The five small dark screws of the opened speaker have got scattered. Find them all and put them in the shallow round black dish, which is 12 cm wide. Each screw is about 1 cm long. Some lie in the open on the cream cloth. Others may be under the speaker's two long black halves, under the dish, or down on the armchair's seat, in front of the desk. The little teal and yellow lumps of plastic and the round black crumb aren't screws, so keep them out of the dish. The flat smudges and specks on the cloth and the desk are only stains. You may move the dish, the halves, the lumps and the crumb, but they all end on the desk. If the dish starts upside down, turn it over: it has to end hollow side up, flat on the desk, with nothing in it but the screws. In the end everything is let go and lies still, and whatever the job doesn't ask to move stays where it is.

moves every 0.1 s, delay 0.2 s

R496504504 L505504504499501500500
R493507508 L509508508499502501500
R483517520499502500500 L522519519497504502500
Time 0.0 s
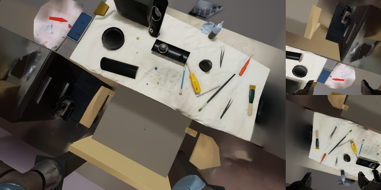C581 R578577240508588547401502512088 L358575269507588547401501511088

R474527531498504501500 L533529528496507502500
R463538544498505501500 L545539538494509503500
R454546554497506501500 L553547545493511504500
R448552561497507501500 L559551549492512504500
R444556565497507501500 L562554551491512504500
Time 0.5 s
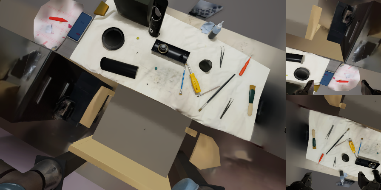C581 R572583247508588546401502514088 L365581275507590544401500516088

R441558567497507501500 L563555552491512504500
R440559567497507501500 L563555553491512504500
R440559567497508501500 L564555553492513504500
R440559567497508501500 L564555553492513504500
R440559568498508501500 L564555553492513504500
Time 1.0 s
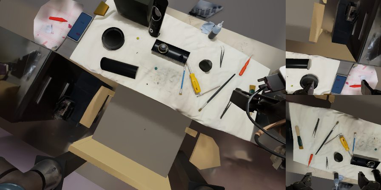C581 R556599266510590542402501521088 L383597291508594534404498528088

R440558568498507501500 L564556554491513504500
R440558569498507502500 L564556554491513504500
R440558568497507502500 L564556554491513504500
R440558568497507502500 L564556554491513504500
R441559568497508501500 L564556554492513505500
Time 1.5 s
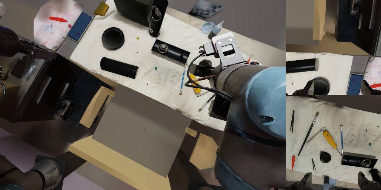C581 R539616287512591539404501529088 L401614307508597525409497541088

R441559568497508501500 L564556554492513505500
R441559569497508501500 L564556553492513505500
R441559568497507501500 L564556553491513504500
R442559568497507501500 L564556553491513504500
R451558560498506501500 L564556553491512504500
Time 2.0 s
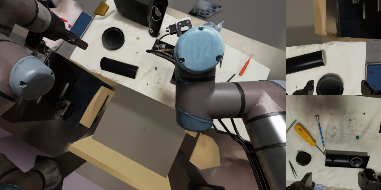C581 R521634307513593534407500536088 L420630323505599515415496553088

R460557553498506501500 L564557553491512504500
R473555542498504501500 L561555551492512504500
R483553535 L558553549492512504500
R492546526 L548544540493510503500
R497539519 L538535531494508503500
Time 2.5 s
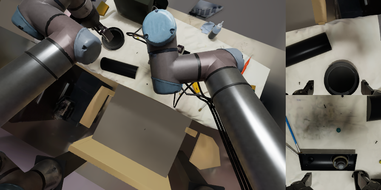C581 R508651324514594531409500542088 L439647339503600506423498564088

R499527512 L525524520496505502500
R500517508 L516515512498503501500
R500510505 L509508506
R501505503 L505504503
R501502502 L503502501
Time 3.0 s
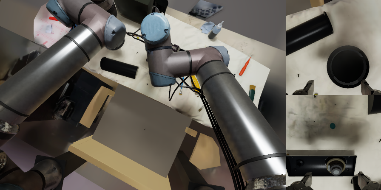C581 R506661329514594530410500543088 L449656348500600500428500569088

L501501500
hold
hold
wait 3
R499506501500500500475
R499512502500500500475
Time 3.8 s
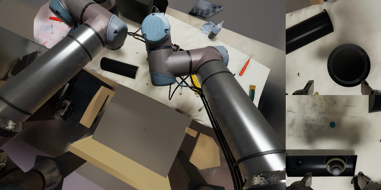C581 R506662330514594530410500543088 L451657348500600500429500570088

R499521505500500500475
R498528507
R499530508500500500484
R500530508
R501526507
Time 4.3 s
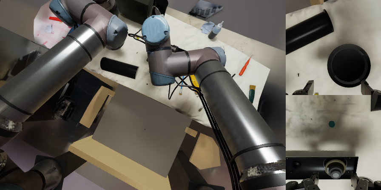C581 R506667331514594530410500543064 L451657348500600500429500570088

R502524507
R502517505500500500460
R502511503500500500460
R501507502500500500460
R501503501
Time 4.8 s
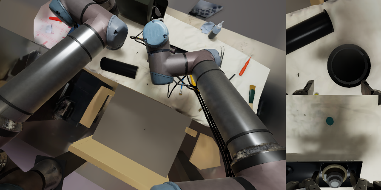C581 R506674333514594530410500543062 L451657348500600500429500570088

R500502500500500500460
R500502500500500500460
R500496499500500500460
R500490499500500500460
R503479498
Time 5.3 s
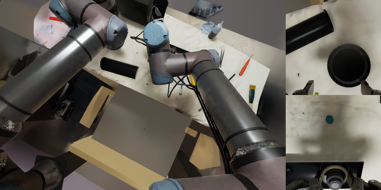C581 R507675334514594531410500543052 L451657348500600500429500570088

R506469497
R509466496
R512469495
R510478495
R508486495
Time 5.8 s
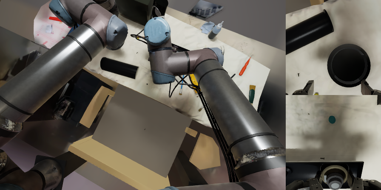C581 R508670333514594531410500543052 L451657348500600500429500570088

R505492497
R502494498
R501496499
R500497499
hold
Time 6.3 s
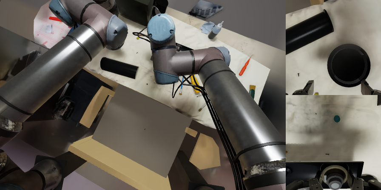C581 R510666332514594531410500543052 L451657348500600500429500570088

hold
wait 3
R505501502
R510501503
R524501509
R537501516
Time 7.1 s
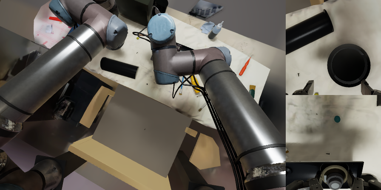C581 R510665332514594531410500543052 L451657348500600500429500570088

R544502528
R547503540
R543506546
R538508549
R529513541
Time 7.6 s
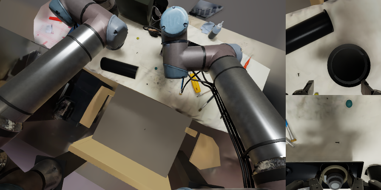C581 R519665337514594531410500543052 L451657348500600500429500570088

R521517532
R513521521
R508524513
R504523508
R502522505
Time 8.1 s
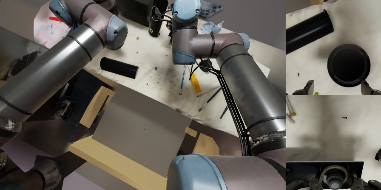C581 R528669349514594531410500543052 L451657348500600500429500570088

R502517503500500500514
R501512502500500500512
R501508501500500500512
R501505501500500500512
R500497498500500500512 L504503496500500500493
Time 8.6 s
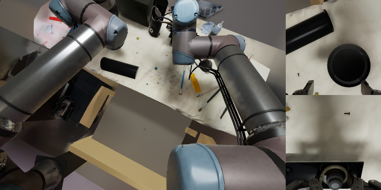C581 R529674351514594531410500543052 L451657348500600500429500570088

R499490496 L507505492500499500493
R497472489 L517511481500497500471
R495454483 L525516471500496500471
R501443468498500501500 L534520463500494500460
R508439455497500501500 L540524458500494500460
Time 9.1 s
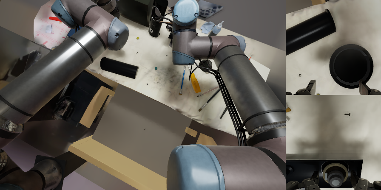C581 R529673350514594531410500543064 L452659346500600500428500569081

R523444438494500503500 L545527460500495500460
R536450425492500504500 L548529463500497500465
R545457416490500504500 L543531471500498500473
R550461411490500505500 L537533477500499500478
R552463408489500505500 L526534484500499500490
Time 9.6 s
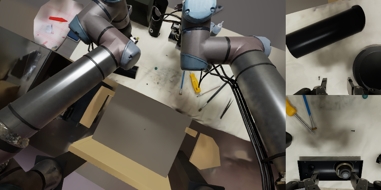C581 R533656336513596527410500543064 L464665335500600500424500565035

R553464406489500505500 L517531490500500500494
R553464406489500505500 L510523494
R553465405489500505500 L505516497
R553465405489500506500 L503510498
R553465405489500506500 L502506499
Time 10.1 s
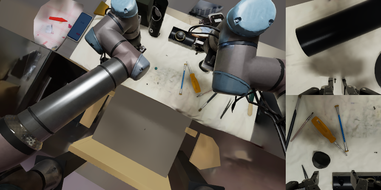C581 R549645309508598516410500543064 L472674331500600500424500565018

R551467410489500505500 L501503499
R548469415490500505500
R538475432492500504500
R529480446494500503500
R518487465496500502500
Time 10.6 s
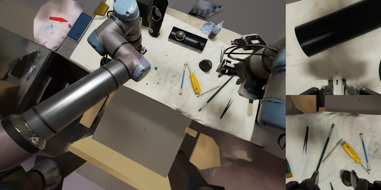C581 R566635282502600504410500543064 L472676330500600500424500565018

R510492478
R505495488
R502497494
R501498497
R500499498
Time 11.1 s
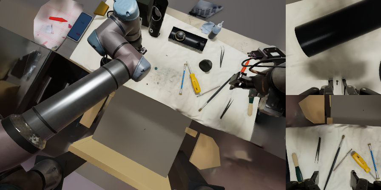C581 R571631271500600500410500543064 L472676330500600500424500565018

hold
hold
hold
hold
hold
hold
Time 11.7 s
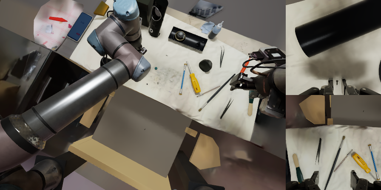C581 R571631270500600500410500543064 L472676330500600500424500565018

hold
L500503501
L500505501
L500507501500500500495
L499509500500500500495
L499510500500500500493
L499510499
L499509499
L499507499
L499506499499500501489
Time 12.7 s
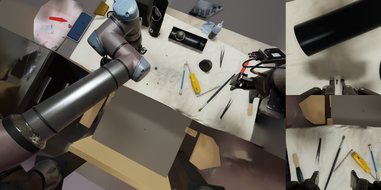C581 R571631270500600500410500543064 L472677331500600501424500565013

L499506499499500501489
L499505499499500501489
L499503499
hold
hold
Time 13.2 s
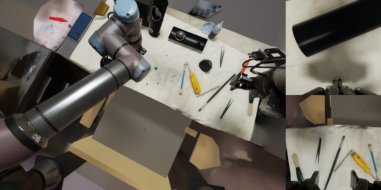C581 R571631270500600500410500543064 L472678331500600500424500565003

L499494499
L499486499
L499479499
L500472500
L501473501
L501479501
L501485501
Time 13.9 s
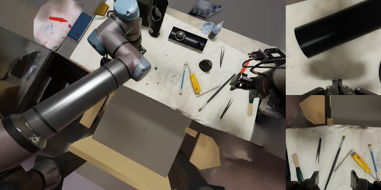C581 R571631270500600500410500543064 L472675330499600499424500565003

L501490501
L501492501
L501494501
L501496501
L501498501
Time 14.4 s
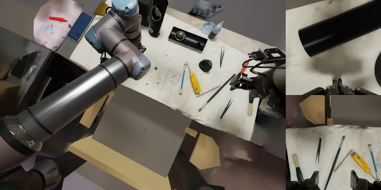C581 R571631270500600500410500543064 L472672330499600499424500565003

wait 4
L499502499
L499502499
L499502499
hold
hold
hold
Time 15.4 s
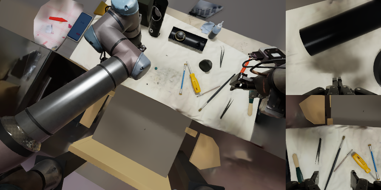C581 R571631270500600500410500543064 L472671330500600500424500565003

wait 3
L499493502
L498486503
L481483515500510500497
L465481526500521500497
L445483541500533499497
L429488552500541499497
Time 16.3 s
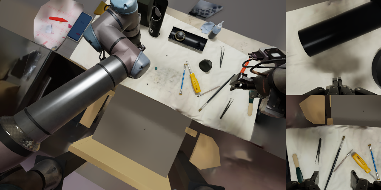C581 R571631270500600500410500543064 L470670331499600500426500567003

L426495554500544499497
L427501553500543500497
L444512540500532500497
L461519527500522500497
L477516516500512500497
